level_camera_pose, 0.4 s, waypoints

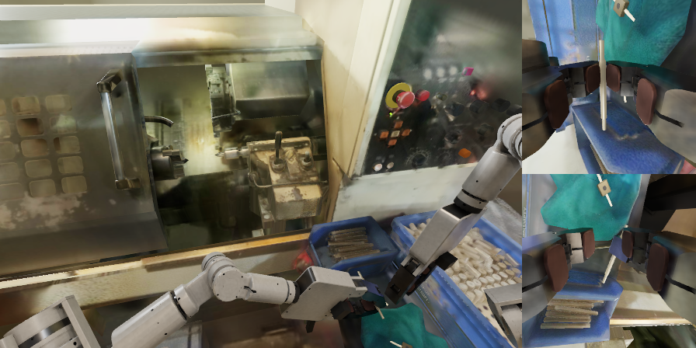R 359 630 326, -22 97 -14, -85 -26 -45, 48. L 323 695 330, 87 47 14, -46 88 -8, 18. Base. Camera 797, 0 60 80, 100 0 0
R590657332478597486415474455048 L581674333587547514454588492018 B500500500

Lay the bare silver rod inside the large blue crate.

R587656340476597492408475471047 L581674333587547514454588493018
